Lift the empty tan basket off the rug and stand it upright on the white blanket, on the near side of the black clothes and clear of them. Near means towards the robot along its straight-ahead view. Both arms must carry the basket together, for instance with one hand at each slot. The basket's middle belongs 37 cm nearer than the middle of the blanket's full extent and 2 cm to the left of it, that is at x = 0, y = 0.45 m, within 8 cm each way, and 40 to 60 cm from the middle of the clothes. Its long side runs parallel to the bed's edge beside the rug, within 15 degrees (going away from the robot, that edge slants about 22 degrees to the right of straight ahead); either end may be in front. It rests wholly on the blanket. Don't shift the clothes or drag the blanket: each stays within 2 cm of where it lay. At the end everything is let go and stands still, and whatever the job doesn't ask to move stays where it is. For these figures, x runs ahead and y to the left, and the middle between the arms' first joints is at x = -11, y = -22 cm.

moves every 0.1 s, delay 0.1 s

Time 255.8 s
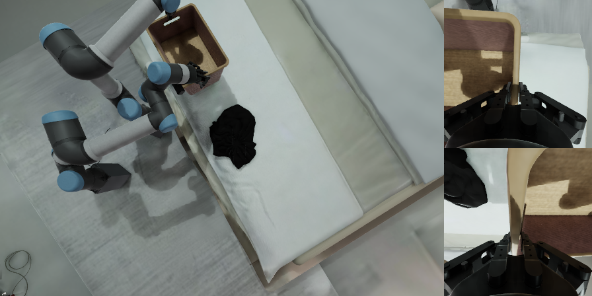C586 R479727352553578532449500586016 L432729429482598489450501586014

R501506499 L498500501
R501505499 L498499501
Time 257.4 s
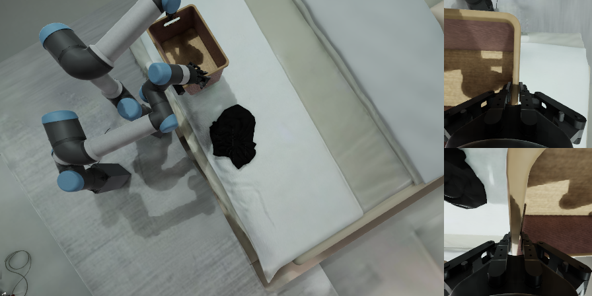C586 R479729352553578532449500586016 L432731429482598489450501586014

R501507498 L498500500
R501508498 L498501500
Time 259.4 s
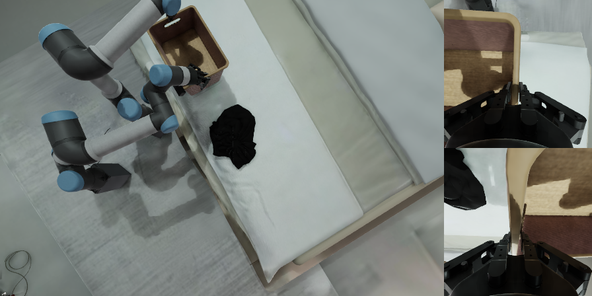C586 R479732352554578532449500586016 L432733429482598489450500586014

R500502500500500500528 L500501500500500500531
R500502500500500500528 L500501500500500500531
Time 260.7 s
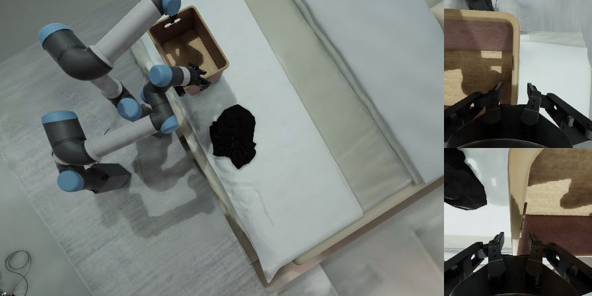C586 R480732352554578532449500586045 L432733429482598489450500586045

R480474491500500500515 L507465504500500500515
R475466488500500500506 L508458505500500500506
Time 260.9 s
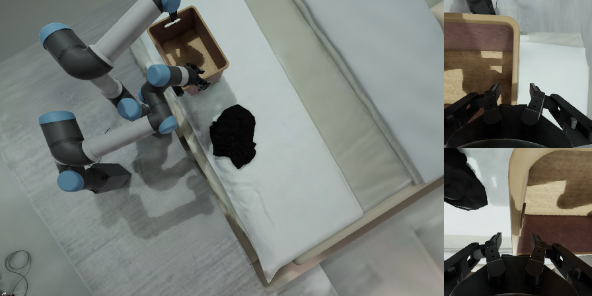C586 R477729351554578532449500586055 L433728429482598489450500586055

R474463486500500501505 L509455505500500500505
R476466487 L509458505
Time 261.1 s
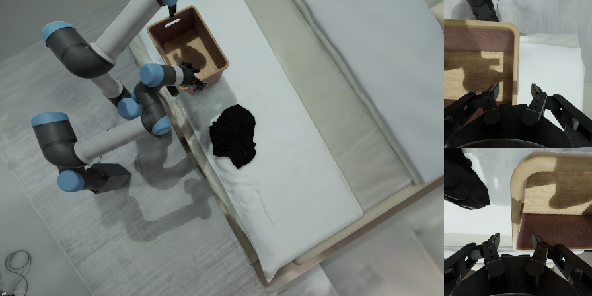C586 R473722348554578532449500586060 L434720430482598489449500586060

R481474490 L508468504
R484480492 L506475504
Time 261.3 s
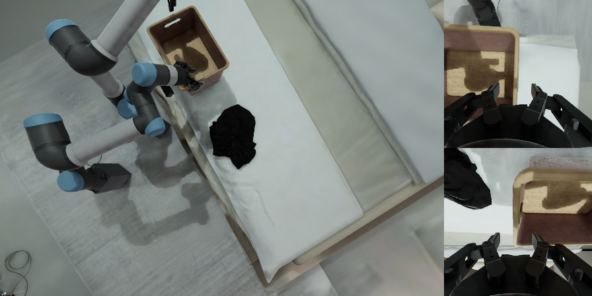C586 R469716346554578532449500586060 L435713431482598489449500586060

R492490496 L504488502
R496496498 L502494501
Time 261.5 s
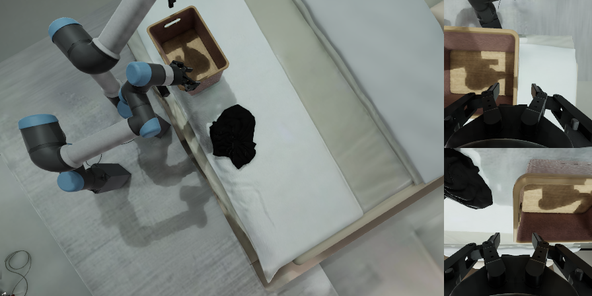C586 R467714345554578532449500586060 L436710431482598489449500586060

hold
hold
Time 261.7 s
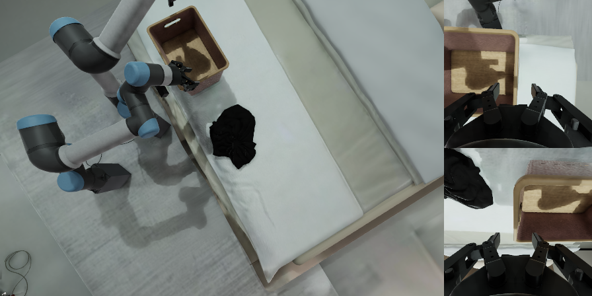C586 R466712344554578532449500586060 L436708432482598489449500586060

hold
hold
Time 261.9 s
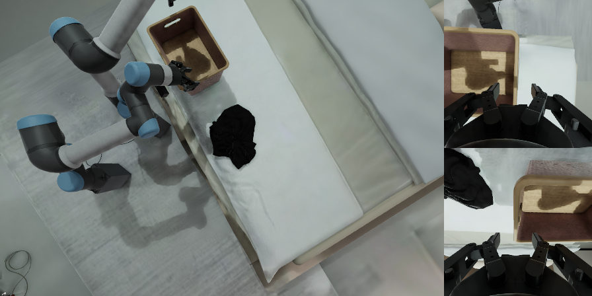C586 R466712344554578532449500586060 L436708432482598489449500586060

hold
hold
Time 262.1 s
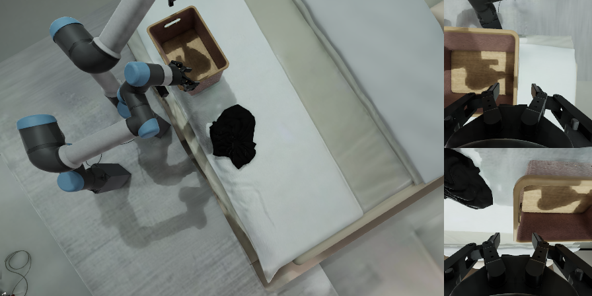C586 R466713344553578532449500586060 L437708432482598489449500586060

hold
hold
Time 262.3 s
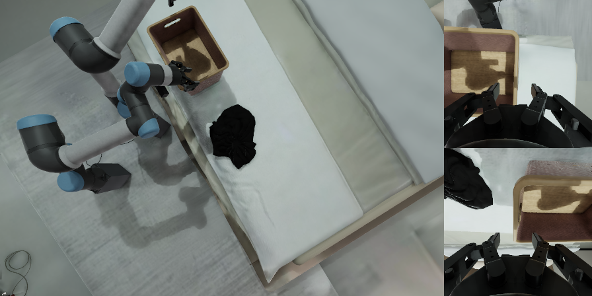C586 R466713344553578532449500586060 L437708432482598489449500586060

hold
hold
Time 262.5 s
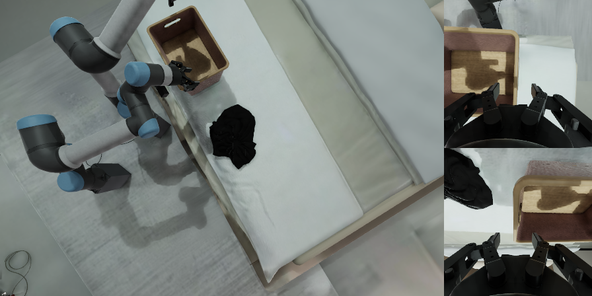C586 R466713344553578532449500586060 L437708432482598489449500586060

hold
hold
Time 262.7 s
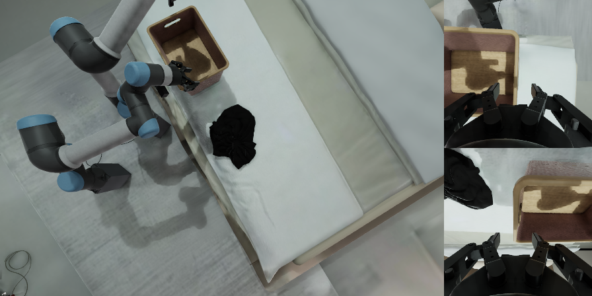C586 R466713344553578532449500586060 L437708432482598489449500586060

done
